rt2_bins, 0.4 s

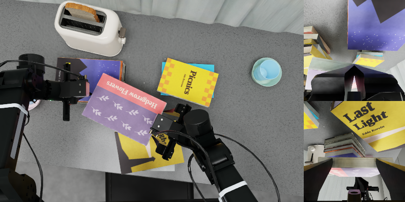R 310 -51 195, 28 59 -76, -90 44 1, 83. L 411 179 191, 0 -67 -74, 100 1 -1, 0. Camera 310 -9 961, 10 -2 -99, -1 -100 2

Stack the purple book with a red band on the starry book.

0 177 176 117 133 128 171 0 156 182 120 127 127 163 255
